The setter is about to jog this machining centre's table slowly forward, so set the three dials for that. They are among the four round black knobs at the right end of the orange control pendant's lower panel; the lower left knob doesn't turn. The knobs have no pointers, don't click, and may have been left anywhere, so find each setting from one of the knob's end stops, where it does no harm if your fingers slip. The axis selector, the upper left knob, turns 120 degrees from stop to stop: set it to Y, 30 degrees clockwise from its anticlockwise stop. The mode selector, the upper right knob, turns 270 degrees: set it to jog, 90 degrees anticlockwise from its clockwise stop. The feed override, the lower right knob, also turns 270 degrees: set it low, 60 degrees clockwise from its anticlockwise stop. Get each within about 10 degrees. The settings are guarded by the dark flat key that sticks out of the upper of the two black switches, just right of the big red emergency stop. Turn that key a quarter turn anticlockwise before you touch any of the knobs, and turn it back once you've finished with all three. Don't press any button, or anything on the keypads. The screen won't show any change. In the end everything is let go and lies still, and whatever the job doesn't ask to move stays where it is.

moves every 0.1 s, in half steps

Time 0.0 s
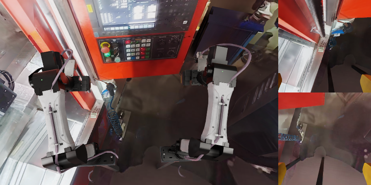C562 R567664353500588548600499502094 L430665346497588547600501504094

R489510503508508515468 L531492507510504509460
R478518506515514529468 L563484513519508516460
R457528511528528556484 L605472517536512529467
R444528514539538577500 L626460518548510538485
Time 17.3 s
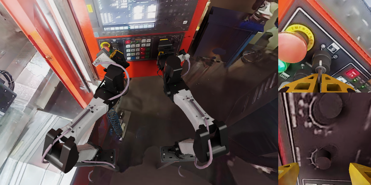C562 R529653394489501599505600500061 L475651383489502599573432509002

R503500511500502484500 L498496501
R505498505501502488500
R506500502500502492500 L498496501
R506502502500502492500 L498496501
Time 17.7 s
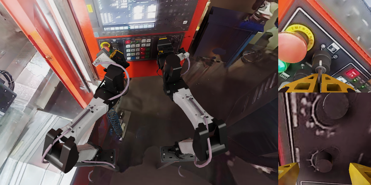C562 R528652395489501599509600500061 L475651383489502599573432509002

R506502502500502494500 L498496501
R506502502500500494500 L498496501
R506502502 L498496501
R506500500 L498496501
R506500500 L498496501
R506500500 L498496501
R506502500 L498496501
R506502500 L498496501
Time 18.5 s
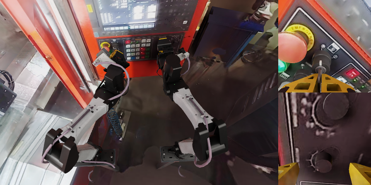C562 R528652395490501599509600500061 L475651383489502599573432509002

R504500499 L498496501
R505500504499500496469 L498496501
R506500508499500496469 L498496501
R506500508499500496468 L498496501
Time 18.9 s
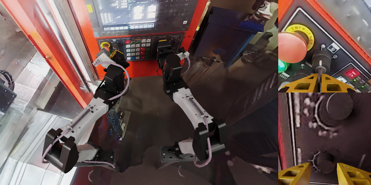C562 R528652395490501599510599500026 L475651383489502599573432509002

R505504505499500496483 L498496501
R505500504501500498492 L498496501
R506500502501500498493 L498496501
R508500502501500498493 L498496501
R508500502501500498493 L498496501
R506500502505500454490 L498496501
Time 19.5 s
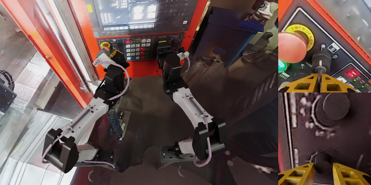C562 R528653395490501599512599500021 L475651383489502599573432509002

R506500502510500411490 L498496501
R506498502513502377504 L498496501
R500500500500500500490 L498496501
R500500500500500500493 L498496501
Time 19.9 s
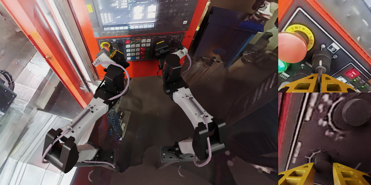C562 R528653395489502599535594502021 L475651383489502599573432509002

R502500501499500512494 L498496501
R504500501500500500493 L498496501
R504500501504500470490 L498496501
R504500501506500440490 L498496501
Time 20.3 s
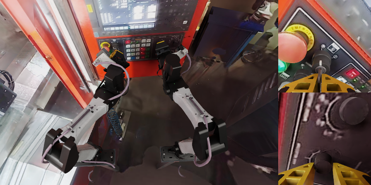C562 R528653395490502599537593502021 L475651383489502599573432509002

R504500501505500443504 L498496501
R502500501505500460500 L498496501
R504498501504500470490 L498496501
R504498501503500476490 L498496501
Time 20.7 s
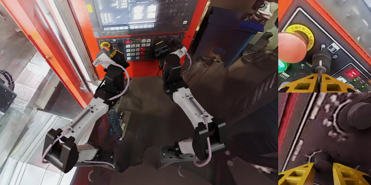C562 R528653395490502599547588503020 L475651383489502599573432509002

R504498501502500478504 L498496501
R504498501504500478500 L498496501
R504498501504500478500 L498496501
R504498501502500478490 L498496501
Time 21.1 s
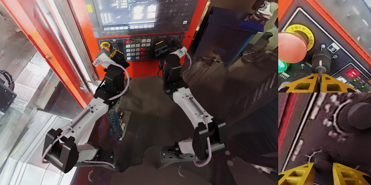C562 R528653395490502599547588503020 L475651383489502599573432509002

R502500501498500514490
R502498501496500553504 L498496501
R504498501492500587500 L498496501
R504500501487498613500 L498496501
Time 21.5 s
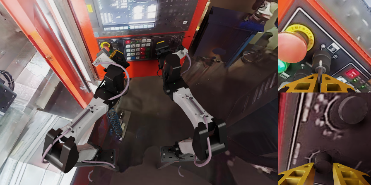C562 R528653395489502599526597501020 L475651383489502599573432509002

R504500501490500589490 L498496501
R504500501495500557490 L498496501
R504502501496500530504 L498496501
R504504501498500516500 L498496501
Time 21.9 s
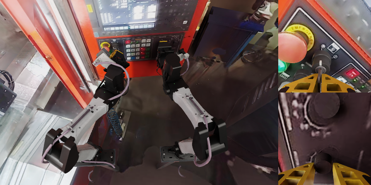C562 R528652395489501599498600498020 L475651383489502599573432509002

R506502502499500510500 L498496501
R506504502 L498496501
R504504501499500504490 L498496501
R502504501 L498496501
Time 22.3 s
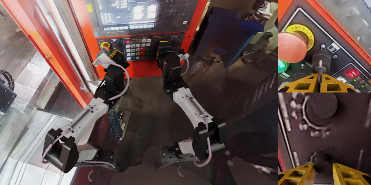C562 R528652395489501599496600498020 L475651383489502599573432509002

R504504501499500502504 L498496501
R504504501 L498496501
R504504501499500504540 L498496501
R504504501499500504540 L498496501
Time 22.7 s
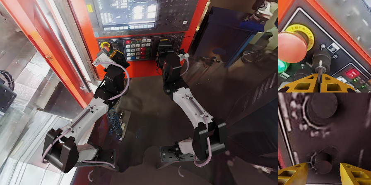C562 R528652395489501599495600498048 L475651383489502599573432509002

R504504501499500502523 L498496501
R506504502 L498496501
R506504502 L498496501
R504506501 L498496501
R502506501 L498496501
R503506488 L498496501
R506506477 L498496501
R513506468504500455500 L498496501
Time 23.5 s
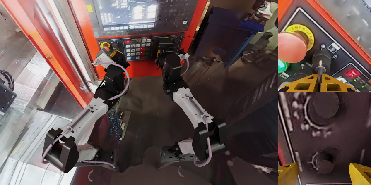C562 R528651395489500599496600499061 L475651383489502599573432509002

R520508460509502409500 L498496501
R528516466511502370500 L498496501
R533524478511504349500 L498496501
R534528489512504339500 L498496501
